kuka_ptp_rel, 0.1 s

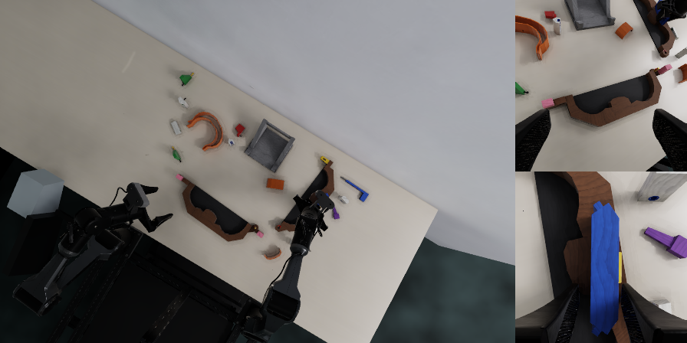R joints 6 121 -84 -13 41 30, 472 -279 47, 32 -10 -94, -29 -96 1, 40. L joints -6 54 -46 -31 55 26, 226 186 254, 51 -46 -73, -43 -87 25, 100. Camera 399 -84 1314, 7 5 -100, 50 -86 -1

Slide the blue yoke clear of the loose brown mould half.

R: PTP_REL {A1 -0.03, A2 -0.08, A3 0.17, A4 0.05, A5 -0.23, A6 -0.06}
R: GRIP(0.0)
